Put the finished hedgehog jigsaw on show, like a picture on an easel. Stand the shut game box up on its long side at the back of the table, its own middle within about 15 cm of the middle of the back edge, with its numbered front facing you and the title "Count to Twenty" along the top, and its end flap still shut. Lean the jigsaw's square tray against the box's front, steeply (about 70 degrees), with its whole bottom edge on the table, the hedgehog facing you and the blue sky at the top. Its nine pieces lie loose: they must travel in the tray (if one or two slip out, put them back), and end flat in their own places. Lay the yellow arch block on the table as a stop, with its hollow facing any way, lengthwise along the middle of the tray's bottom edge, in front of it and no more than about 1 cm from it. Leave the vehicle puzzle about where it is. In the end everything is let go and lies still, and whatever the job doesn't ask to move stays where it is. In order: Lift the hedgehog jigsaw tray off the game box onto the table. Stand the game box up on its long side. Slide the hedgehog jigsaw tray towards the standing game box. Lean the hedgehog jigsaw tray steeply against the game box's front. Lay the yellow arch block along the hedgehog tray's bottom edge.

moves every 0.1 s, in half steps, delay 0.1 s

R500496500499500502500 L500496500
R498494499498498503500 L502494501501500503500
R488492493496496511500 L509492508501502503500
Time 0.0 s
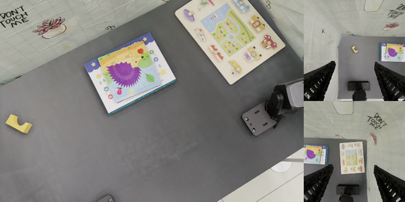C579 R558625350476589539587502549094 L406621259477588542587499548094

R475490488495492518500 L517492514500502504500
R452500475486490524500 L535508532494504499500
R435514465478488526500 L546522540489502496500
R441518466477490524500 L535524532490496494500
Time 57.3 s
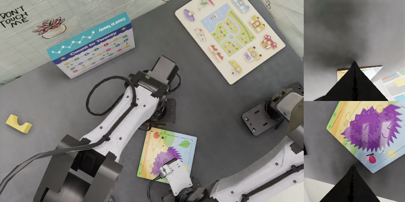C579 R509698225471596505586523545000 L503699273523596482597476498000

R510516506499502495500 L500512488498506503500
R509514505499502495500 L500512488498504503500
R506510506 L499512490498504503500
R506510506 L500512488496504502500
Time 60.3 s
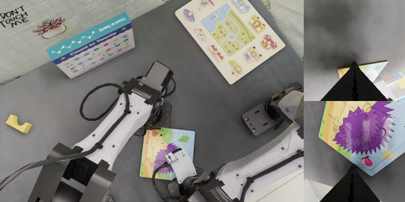C579 R512699230471596500587526542000 L500699272524596485597475495000

R556516560501500482500 L452510475489494512500
R557516565496500479500 L446510478490492513500
R555514569491500476500 L444510482492492514500
R557514574490500473500 L442510481495492513500
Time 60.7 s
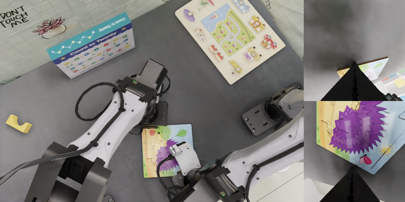C579 R516700234475597493588526539000 L497699273526596485597474499000

R558514575491500472500 L443508479496494511500
R546512577492500470500 L433508476497492510500
R536508583491500467500 L428508473498490508500
R527508589494498466500 L423508470498490508500
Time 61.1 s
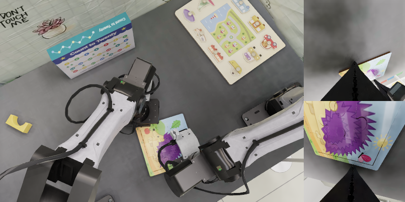C579 R518699240482597483591522535000 L492699274527596489596473503000

R524506595498498467500 L425508466497490505500
R514504591504496470500 L432508461497492505500
R504504585506494473500 L438508460498492503500
R492502578507494479500 L442508457497494505500
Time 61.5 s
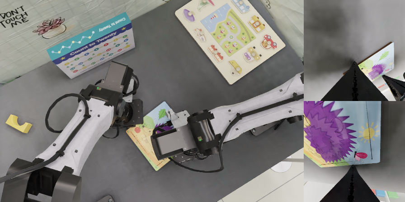C579 R518699251496597477594511532000 L482699274529596496596472509000

R483502578510494483500 L444508456496494502500
R472502576512494486500 L445508455498494503500
R464502574514494487500 L445508455498494503500
R456500572515494490500 L445508455498494503500
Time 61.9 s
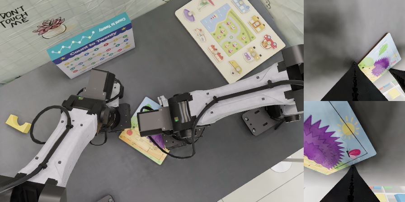C579 R514699261509597477595499532000 L474699272530595502594470513000

R450500571516494493500 L447508456500494504500
R445502568516494496500 L446508453500494504500
R440502565515494497500 L447508451501494505500
R436502560517496498500 L450508451501494505500
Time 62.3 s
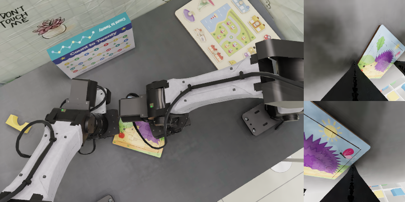C579 R508699269516597481594490532000 L467699269532595507593468517000

R433502556517496498500 L451508449502494508500
R430504550517496498500 L452508447502494508500
R427504543516496500500 L451508444502494508500
R424504537516496500500 L452510443502494508500
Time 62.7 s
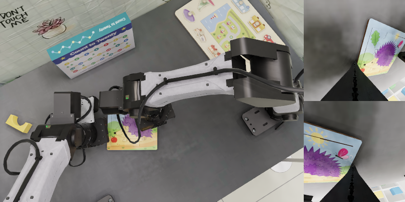C579 R499699274521597487594484531000 L460699264530594514592467520000

R425506531516496500500 L456510440502494508500
R426506524515496502500 L461510436499496509500
R433506519513498501500 L466510434496496507500
R448506514511498502500 L476512442494498506500
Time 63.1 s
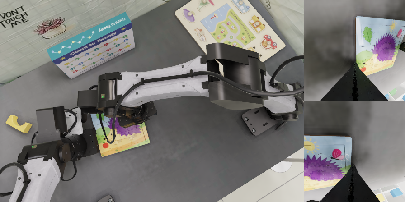C579 R488699277523597494593480532000 L453699259528594520592468523000

R456508509508500502500 L482512443493500505500
R459508507507500504500 L486512444491500504500
R459508507506502506500 L488512445491500504500
R462508506504502505500 L490512446489500503500
